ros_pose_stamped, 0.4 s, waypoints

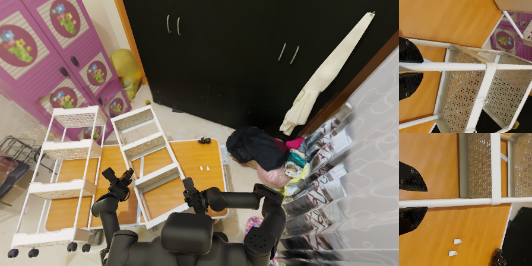R 325 25 247, 50 22 -84, 43 -90 1, 23. L 463 413 187, 74 5 -67, 41 -82 39, 14. Camera 26 -34 1446, 50 0 -87, 1 -100 0
right_pose: {position: {x: 0.3245, y: 0.0248, z: 0.2470}, orientation: {x: -0.935, y: -0.212, z: -0.278, w: 0.057}}
right_gripper: {position: 0.0231}
left_pose: {position: {x: 0.4626, y: 0.4134, z: 0.1870}, orientation: {x: 0.869, y: 0.283, z: 0.394, w: 0.098}}
left_gripper: {position: 0.0137}

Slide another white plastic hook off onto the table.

right_pose: {position: {x: 0.2597, y: 0.0472, z: 0.2470}, orientation: {x: -0.942, y: -0.227, z: -0.242, w: 0.059}}
right_gripper: {position: 0.0234}
left_pose: {position: {x: 0.4627, y: 0.4132, z: 0.1870}, orientation: {x: 0.869, y: 0.283, z: 0.394, w: 0.098}}
left_gripper: {position: 0.0000}
